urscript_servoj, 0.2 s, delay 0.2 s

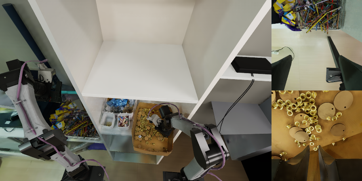R joints 21 96 51 -35 -6 -37, 257 -187 34, 11 15 -98, 85 -53 1, 16. L joints 37 97 126 -92 16 33, 273 447 351, 50 3 -86, 0 -100 -3, 87. Camera -93 0 899, 64 3 -77, 7 -100 2
servoj([0.3587, 1.6761, 0.8824, -0.6175, -0.1047, -0.6481]) # right
rq_move(208) # right
servoj([0.6385, 1.6938, 2.1906, -1.6102, 0.2782, 0.5808]) # left
rq_move(0) # left

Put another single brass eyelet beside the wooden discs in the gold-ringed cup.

servoj([0.3580, 1.7016, 0.8806, -0.6065, -0.1197, -0.6565]) # right
